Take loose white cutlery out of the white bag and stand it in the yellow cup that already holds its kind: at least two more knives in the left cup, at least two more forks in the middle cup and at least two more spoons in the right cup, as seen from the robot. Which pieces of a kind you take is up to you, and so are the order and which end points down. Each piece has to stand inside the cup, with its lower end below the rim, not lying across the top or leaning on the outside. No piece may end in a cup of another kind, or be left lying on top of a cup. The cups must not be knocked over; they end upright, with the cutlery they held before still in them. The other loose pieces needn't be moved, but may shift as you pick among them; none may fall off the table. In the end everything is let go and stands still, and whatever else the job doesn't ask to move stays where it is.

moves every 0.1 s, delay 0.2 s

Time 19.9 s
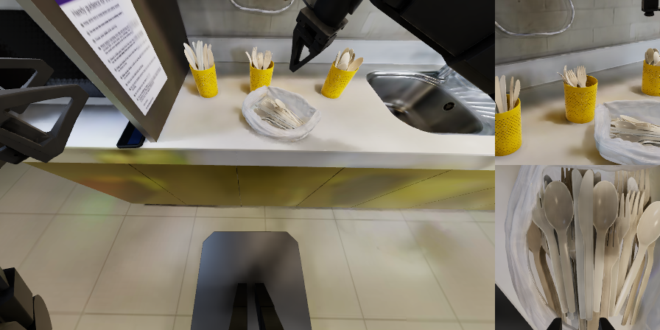C559 R530542343473594521562500578016e611514297 L443523296557496582582500443099e393581207

B521504500
B516503500
B511503500
B506502500
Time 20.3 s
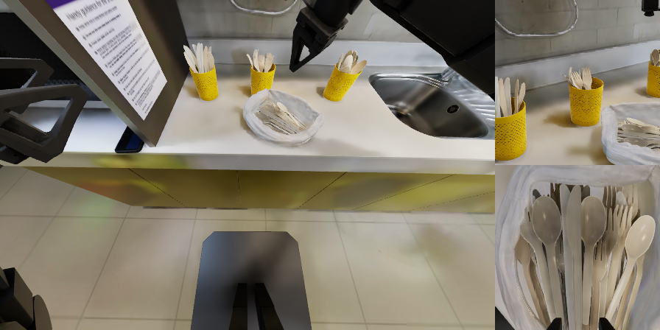C560 R526543344473594521562500578016e608515298 L440524297557496582582500443099e391582207

hold
hold
hold
hold
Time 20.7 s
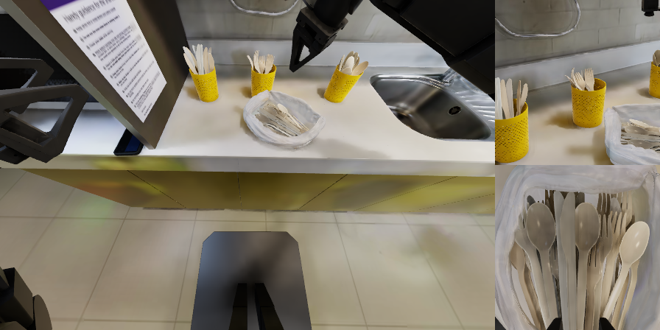C560 R526546345473594521562500578016e607518299 L439527298557496582582500443099e390585208

R493512503499500498513
R486525506497499495513
R480535508495499493508e475495516
R487526505496500496500e483488510
R493523506496500495500
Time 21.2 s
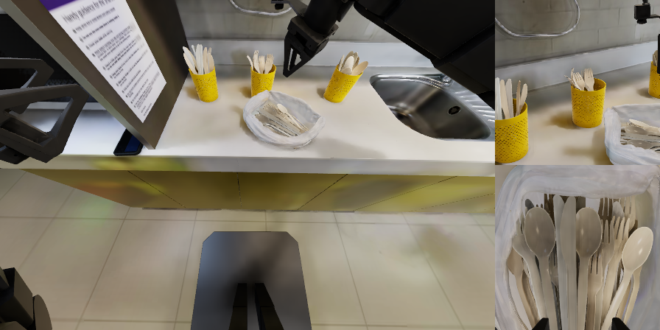C560 R522552346476595519561500579028e604518301 L439527298557496582582500443099e390585208

R490519511498500495500
R484526511497500494500
R486522506497500495500e477487510
R492521505497501496500e482484507
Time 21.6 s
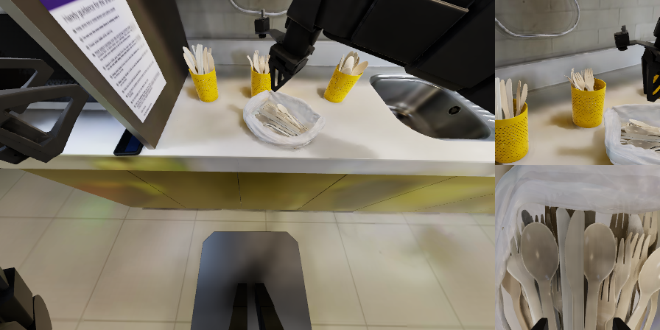C560 R518562348482597514561500579029e597517305 L439527298557496582582500443099e390585208

R499514508499501494500
R494508509500500497500
R492509506499500498500e484487505
R496510505e486484503
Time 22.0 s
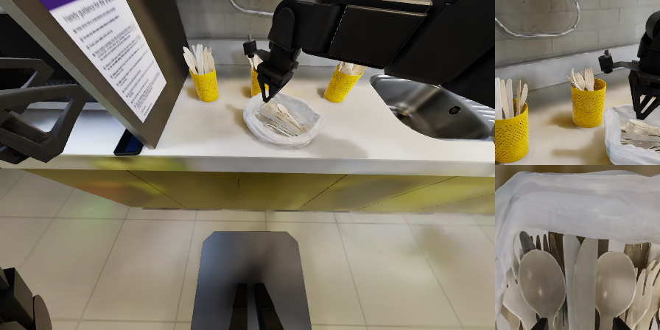C560 R513570349487599509561501579029e589514308 L439527298557496582582500443099e390585208

R501505506500500496500
R499503505
R496503504500500499500
R496505502e487487502
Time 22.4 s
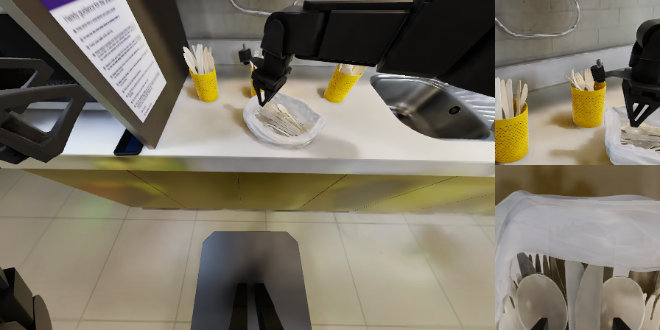C560 R511574351489599507561501580029e584511310 L439527298557496582582500443099e390585208

R497506503499500498500e486485502
R501501504501500496500
R500497505
R500496503
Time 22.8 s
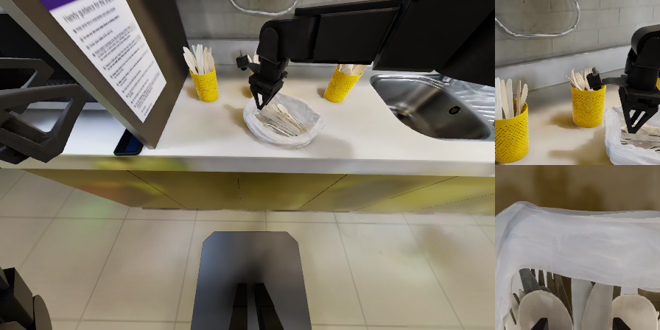C560 R510577351491600505560501580029e580508311 L439527298557496582582500443099e390585208

R501496503
R501496503
R501496503
R501497503
R500498502
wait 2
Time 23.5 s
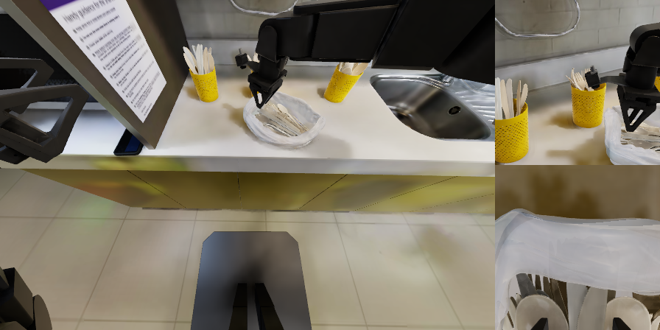C560 R510577351492599506560501580029e580507311 L439527298557496582582500443099e390585208

hold
R500506502
R500513503
R499513502
R498515498
R498518497e492501503
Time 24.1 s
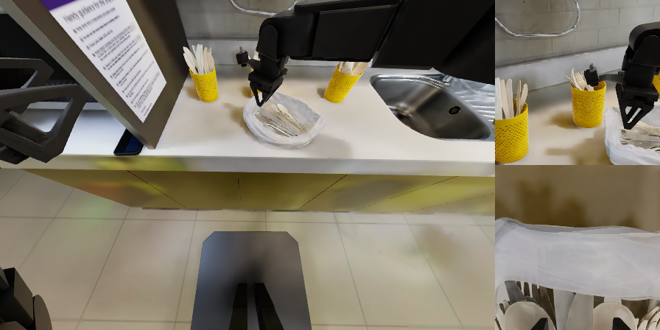C560 R510577354491599508561499579029e579508311 L439527298557496582582500443099e390585208

R499517496e492499502
R500513496497500498500
R498507499
R498507500
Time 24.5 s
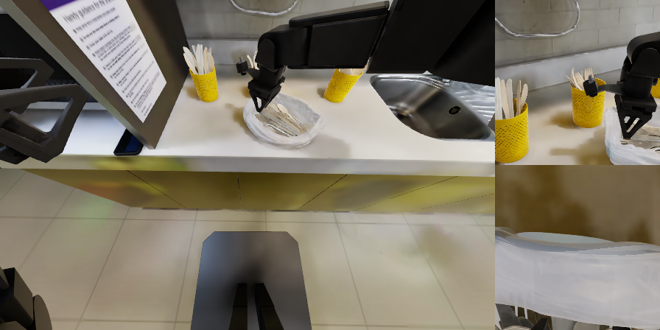C560 R510582353492599507561500579029e578508312 L439527298557496582582500443099e390585208

R500509497
R502511495
R503510494
R502509493
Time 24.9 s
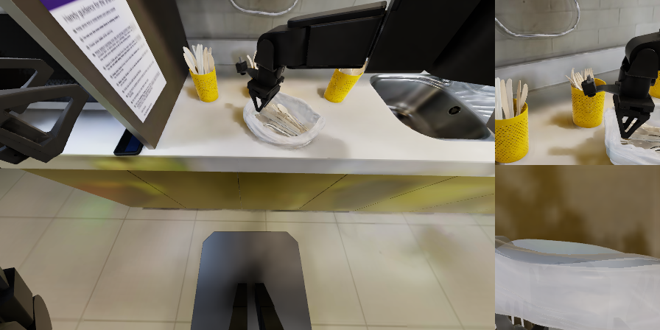C560 R510583354492599507561499579029e577508312 L439527298557496582582500443099e390585208

R502509493
R501509493
R501509493e500500500
R501509493
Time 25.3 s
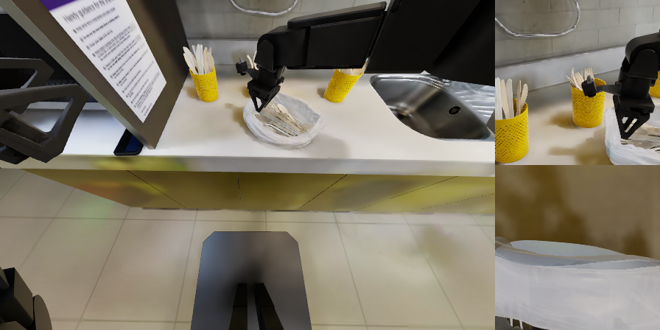C560 R510583354492599508561499579029e577508312 L439527298557496582582500443099e390585208

R501506494
R499501496
R499501497
R500501498
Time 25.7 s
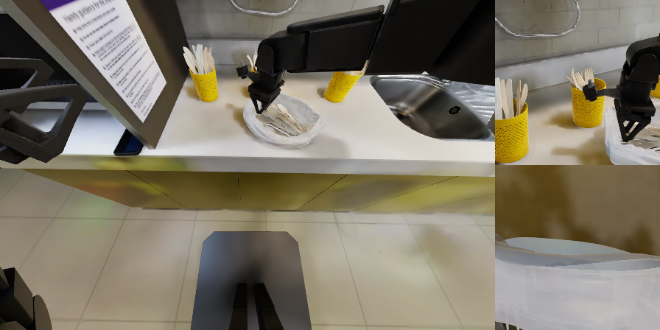C560 R510585353492599507561499579029e577508312 L439527298557496582582500443099e390585208

hold
hold
R500500500500500501495
R500500500500500501495
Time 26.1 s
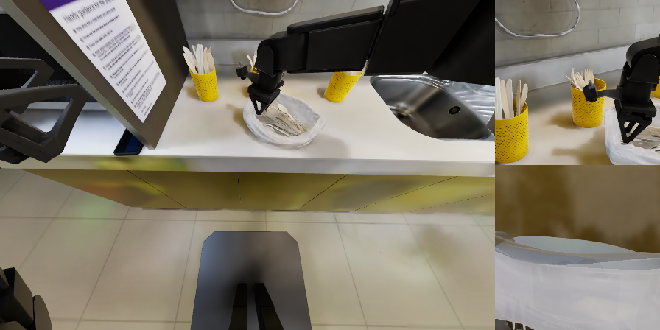C560 R510585353492599506560500580029e577508312 L439527298557496582582500443099e390585208

R501500500500500500490
R502500501500500500490
R501500501500500500490
R501499501500501500492
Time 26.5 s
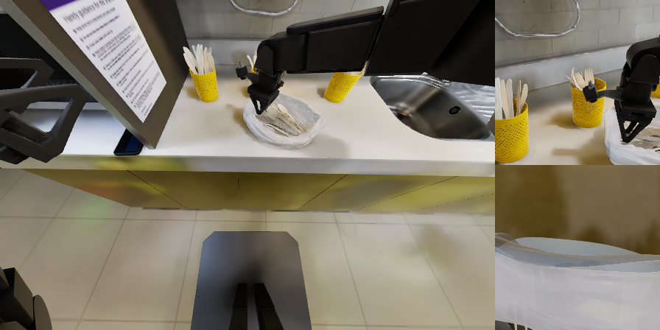C560 R510585353492599506560500580018e577509312 L439527298557496582582500443099e390585208

R501500501500501500494
R500499500500500500494
R500500500500500500495
R500500501500500500495
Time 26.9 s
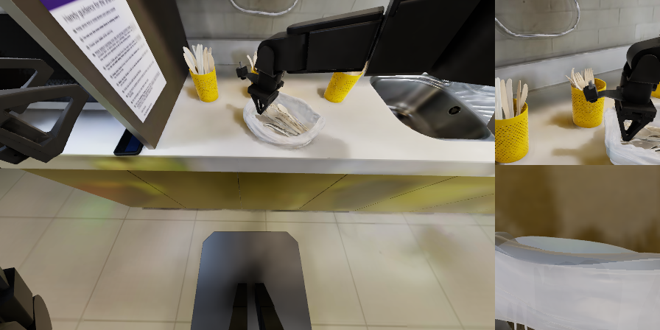C560 R510585353491599506560500580012e577509312 L439527298557496582582500443099e390585208

R501500500500500500505
hold
hold
hold
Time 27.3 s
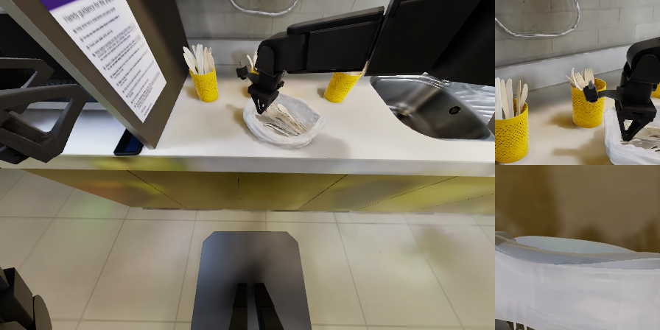C560 R510585353491599506560500580012e577508312 L439527298557496582582500443099e390585208

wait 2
R500494501
R500489502
R501478501
R504470500
R502450505508502504500
R499438508512503508500
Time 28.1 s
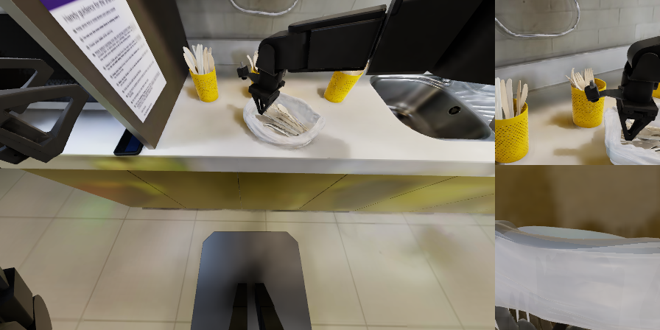C560 R511583352492600504561502579012e578507311 L439527298557496582582500443099e390585208

R491435511514503510500
R483438515514504511500
R472450518515504511500
R467457520516504511500
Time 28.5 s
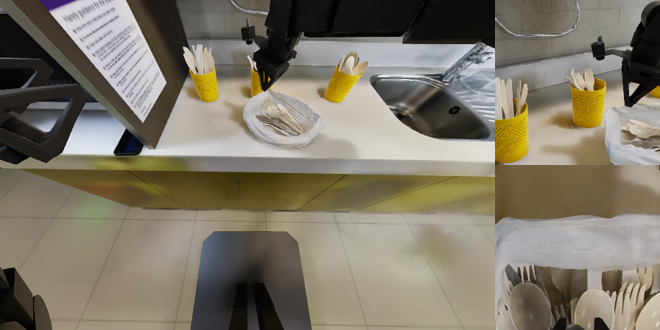C560 R511563356483597519566497575012e583498307 L439527298557496582582500443099e390585208

R461465520516503510500
R456466520516503510500
R457466521516504511500e476504508
R462466524516505511500e477507508
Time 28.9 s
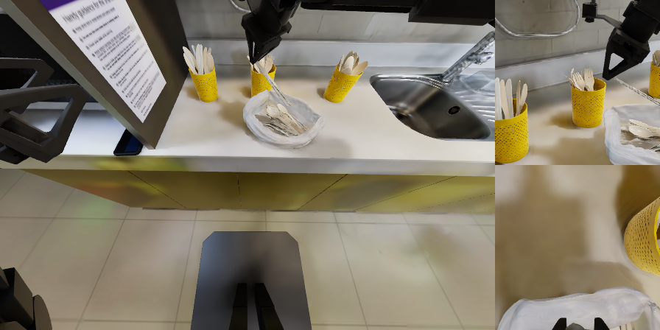C560 R500549364471587539572493569012e581495307 L439527298557496582582500443099e390585208

R463472521514505512500
R463479519514505511500
R463479516514505511500
R464479515513505511500
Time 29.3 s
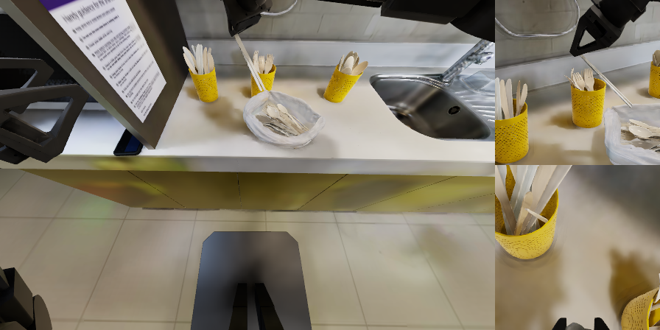C560 R487537373463570560579490561012e573497310 L439527298557496582582500443099e390585208

R476487509508503507500
R476489509508503507500
R474484513513505509500
R464485512514505511500
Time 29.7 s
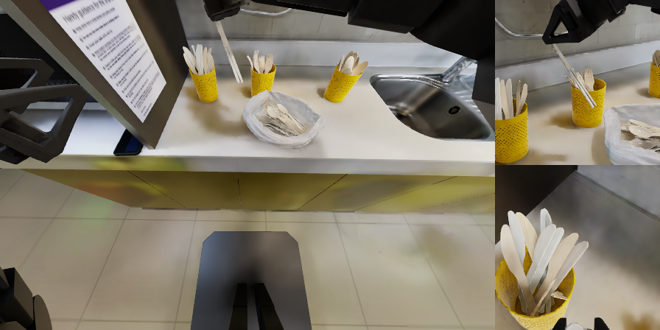C560 R476530378458554573583491554012e564500312 L439527298557496582582500443099e390585208

R460488508513504511500e463524506
R475493505507503507500e475518504
R481497506505504506500
R483491509508505507500
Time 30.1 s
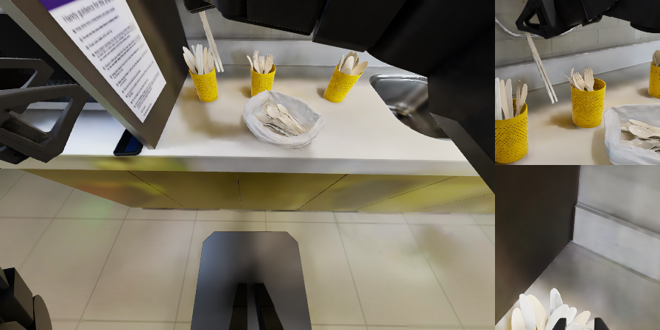C560 R465524382457533584588492548012e555506314 L439527298557496582582500443099e390585208

R478493508508504507500
R480499501504501504500
R486499503504502503500
R491495506505503504500
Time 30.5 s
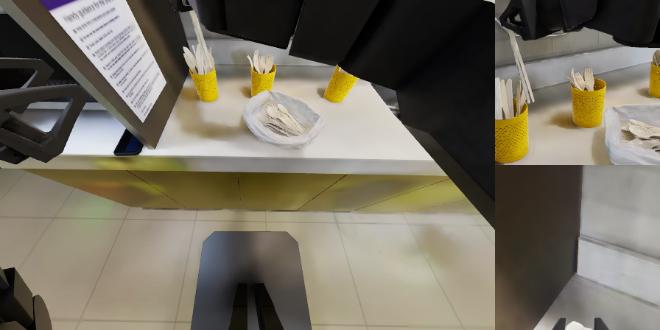C560 R459523384459521589590496543012e548511315 L439527298557496582582500443099e390585208

R488499505504503504500
R485499501503501503500
R486499501503501503500
R490497503504502503500
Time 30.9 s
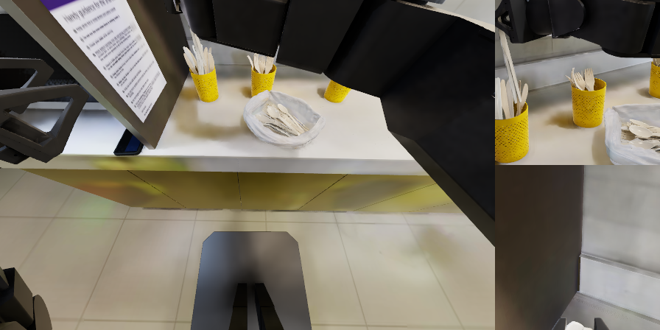C560 R456522386461514591592497540012e544514315 L439527298557496582582500443099e390585208

R490499503503502503500
R491499502502501502500
R493499500
R496498501
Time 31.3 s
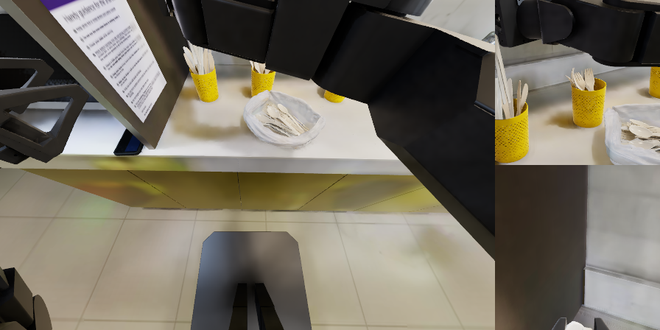C560 R454522387461508592592499539012e540516314 L439527298557496582582500443099e390585208

R496498500
R496498500
R495498499
R496499499
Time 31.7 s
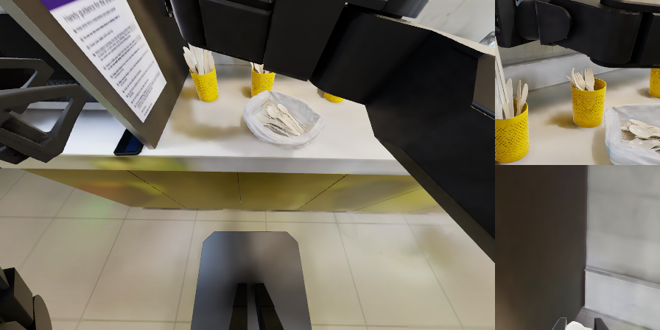C560 R453521387462508592592499538012e539517314 L439527298557496582582500443099e390585208

R498499500
hold
hold
hold
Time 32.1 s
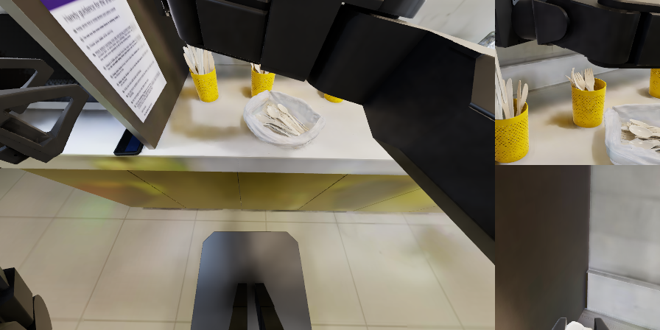C560 R452521387462508592592499538012e538517314 L439527298557496582582500443099e390585208

hold
R501507500501501504500
R504515501501501508500
R502529500499500505500
R501531498
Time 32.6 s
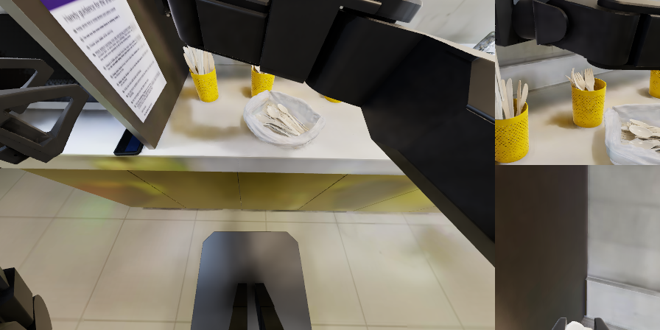C560 R453521387463504593593502537012e538519314 L439527298557496582582500443099e390585208

R500527498
R500527498
R501519499
R501518499
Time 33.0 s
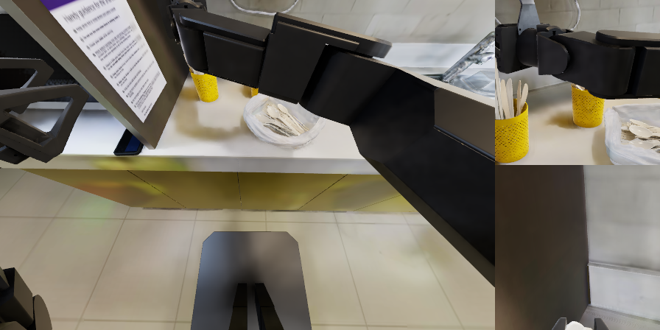C560 R453532387463503593593506537012e539528314 L439527298557496582582500443099e390585208

R501515500
R501519500
R502517501
R501511501
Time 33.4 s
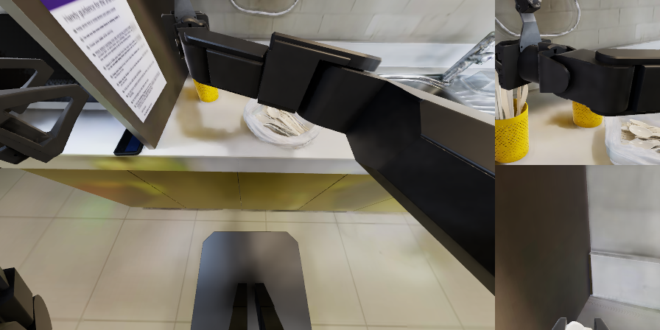C560 R453538387463503593593507537012e539532314 L439527298557496582582500443099e390585208

R501509501
R501511500
R500509500
R500508500
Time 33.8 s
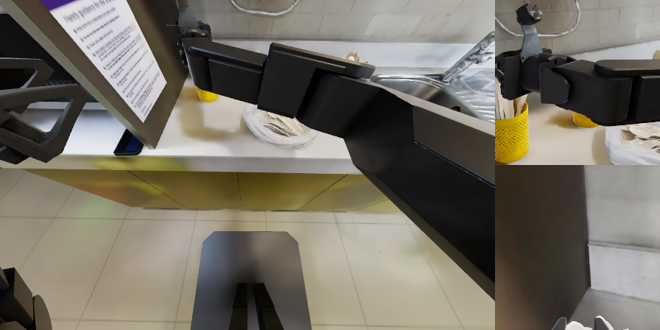C560 R453542387463503593593507537012e538534314 L439527298557496582582500443099e390585208

R500508500
R499510499
R499508499499500499514
R499504499500500499507
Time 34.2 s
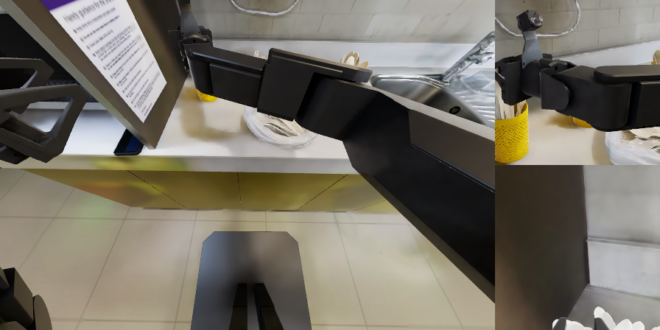C560 R454544387463503593593507537012e538536313 L439527298557496582582500443099e390585208

R499501499
R499502499
R499502499
R500502499
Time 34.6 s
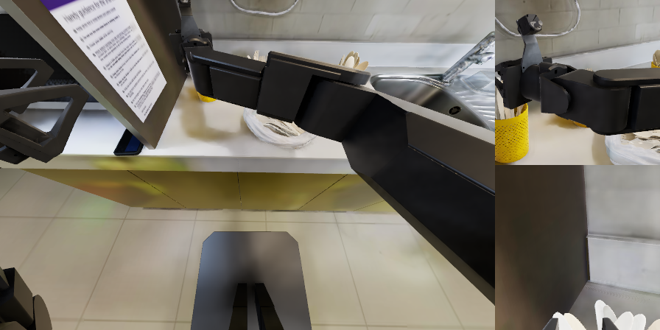C560 R453545387463503593593507537019e538537313 L439527298557496582582500443099e390585208

hold
hold
hold
hold
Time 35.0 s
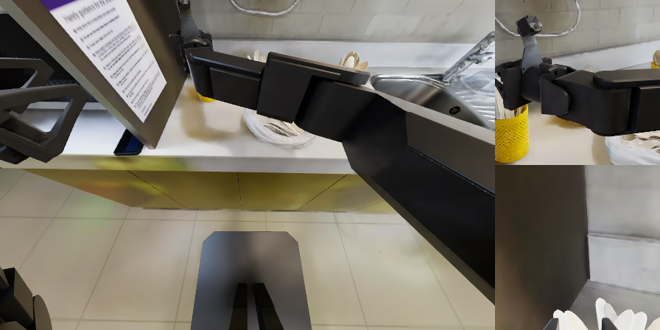C560 R453545387463503593593506537019e539537313 L439527298557496582582500443099e390585208

hold
R505498487
R510496474
R509490465495494496500
R511487466489492491500
R516478472490493489519
R516472473492492490519
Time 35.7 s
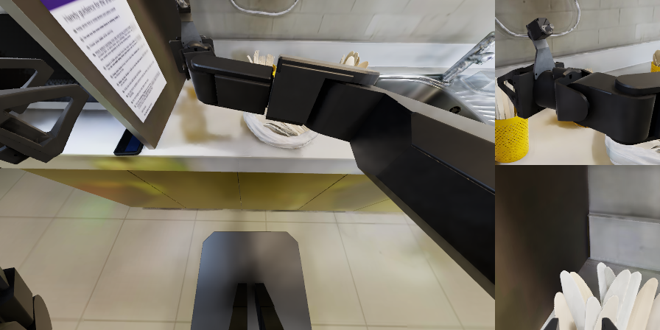C560 R456548378462513592593504538019e543535314 L439527298557496582582500443099e390585208

R519488475490492489512
R525498479489493488500
R529502484489493488500
R530503485489493489500e533479497
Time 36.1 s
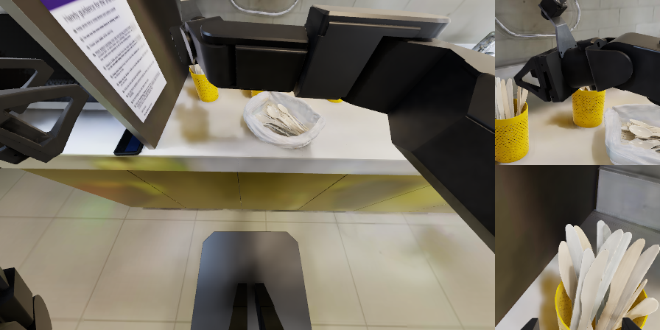C560 R462544368458535584589497546037e554521316 L439527298557496582582500443099e390585208

R532506486488494488500e532482496
R532508486488494489500
R532505487489494489500
R533506487489495488500
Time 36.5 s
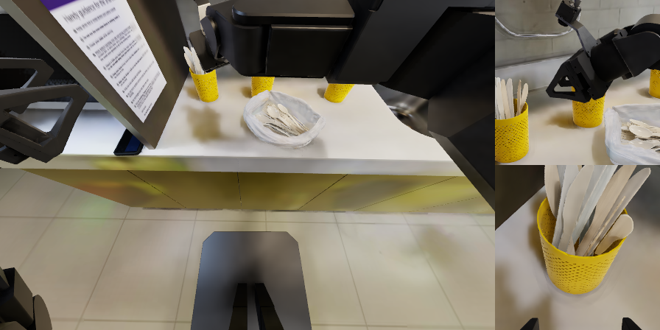C560 R473550362459558570583492555037e565514315 L439527298557496582582500443099e390585208

R533507487489495488500
R531507486488494488500
R532507487488494488500
R532507489489495489500
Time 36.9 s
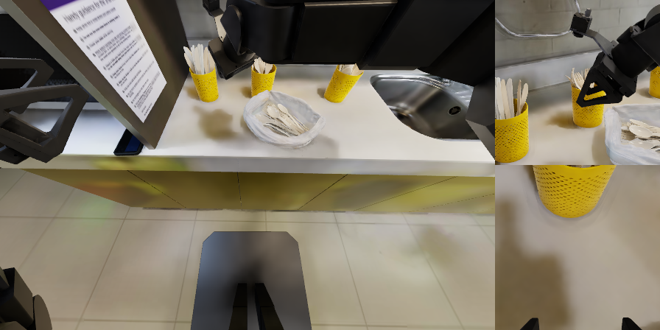C560 R484555356464576554576489565037e573507312 L439527298557496582582500443099e390585208

R532508489488496489500e518493493
R532510490488496488500
R529512492488496489500
R530515494488497488500
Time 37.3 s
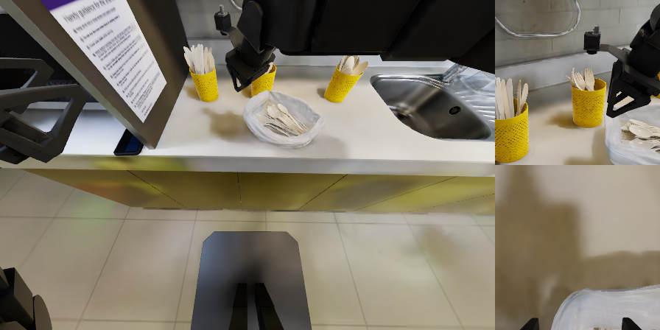C560 R495561349475590535566490574037e579504310 L439527298557496582582500443099e390585208

R527513499490498490500
R523511501491499491500
R519509503493500493500
R512504505497501497500
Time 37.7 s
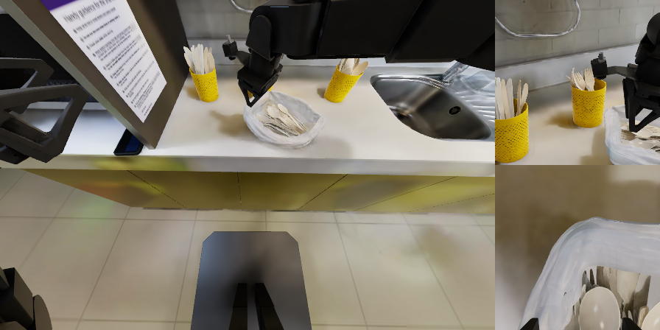C560 R503569343488598517558493581037e581504310 L439527298557496582582500443099e390585208

R508504503497501497500e495488499
R508505501495500496500e493486499
R510503505498500495500
R503500504498500498500
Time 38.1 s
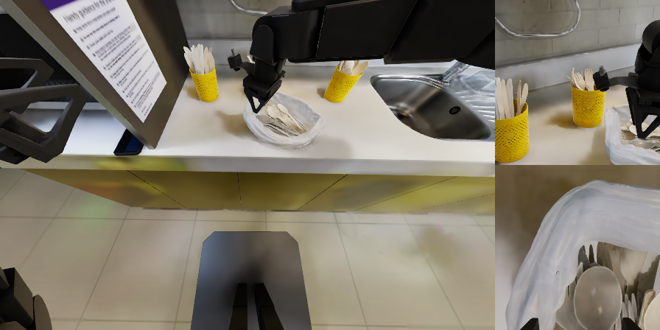C560 R508574342495599509556496583037e580503310 L439527298557496582582500443099e390585208

R501501501498499498500
R502503501497499497500e489488500
R502504500497499497500e488486500
R503499504500500497500
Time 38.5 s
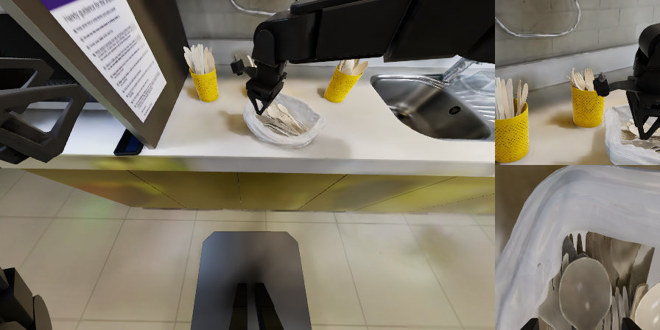C560 R510576342498600504555497584037e579501310 L439527298557496582582500443099e390585208

R501495506
R500494504
R500494504
R500494503
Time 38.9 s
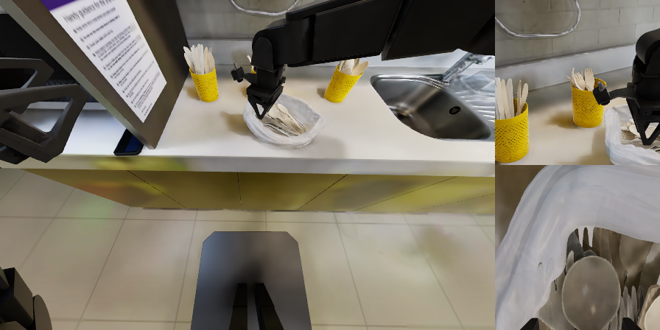C560 R511579342502600502554498584037e576500310 L439527298557496582582500443099e390585208

R500494503
R500495503
R500497502
hold
hold
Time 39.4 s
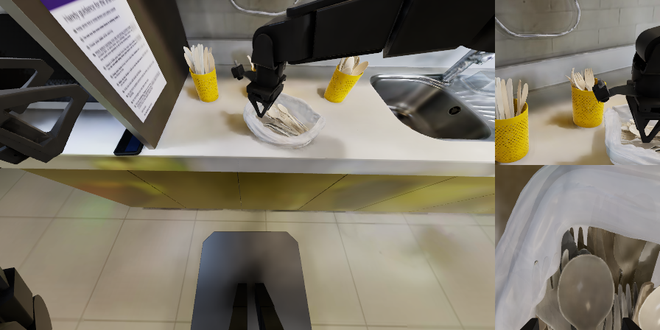C560 R511577342501600502554497584037e576499310 L439527298557496582582500443099e390585208

hold
R500505502500497499500
R501511503500495499500
R502511503500497499500
R501512500
R500515498e495503502
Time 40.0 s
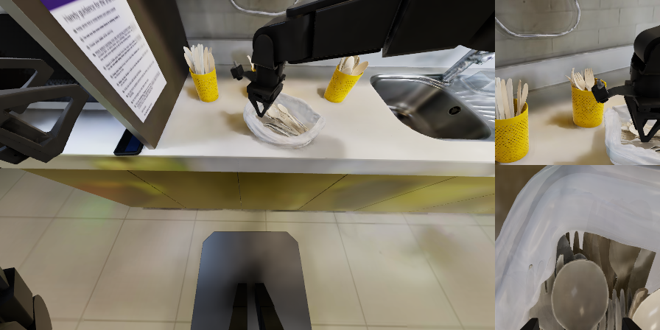C560 R511578343502600503551497586037e575499310 L439527298557496582582500443099e390585208

R500515497e494502502
R501512497
R499509499
R500508499
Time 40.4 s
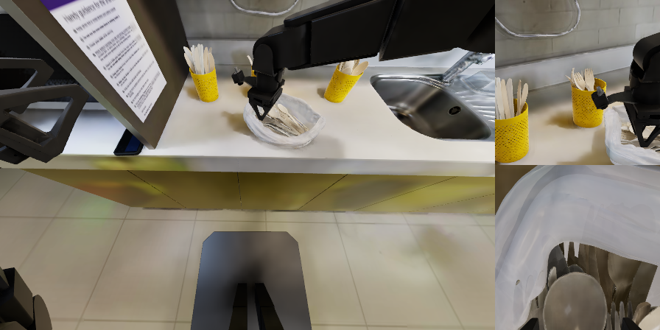C560 R512581344502600503551496586037e574499311 L439527298557496582582500443099e390585208

R500511498
R500513497
R500513496
R499510497
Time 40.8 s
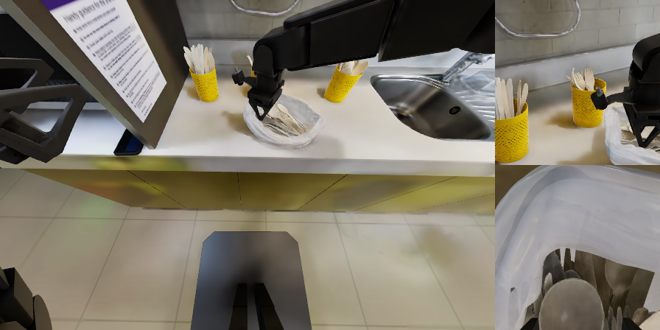C560 R512582344502600503551496586037e574499311 L439527298557496582582500443099e390585208

R499507498
R499507498
R500507498
R499507498
